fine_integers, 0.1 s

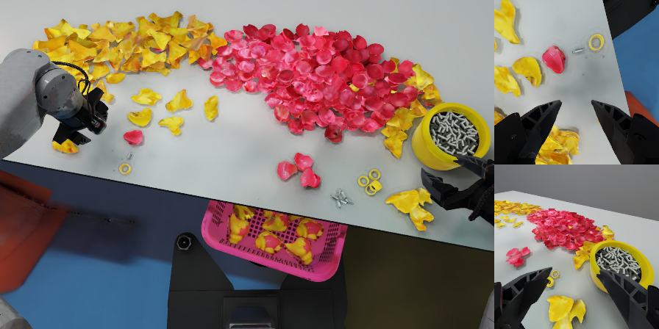R 359 -397 148, 75 33 -57, 38 -92 -4, 79. L 480 390 62, 6 4 -100, -85 53 -3, 50. Camera 129 1 853, 32 1 -95, 1 -100 -1
35943,-39707,14817,-25639,-4852,-13267,7880,48015,39002,6206,-14847,26877,141,5009

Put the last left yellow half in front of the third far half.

35943,-39707,14817,-25639,-4852,-13267,7880,46568,44630,6086,-17197,25973,179,5100
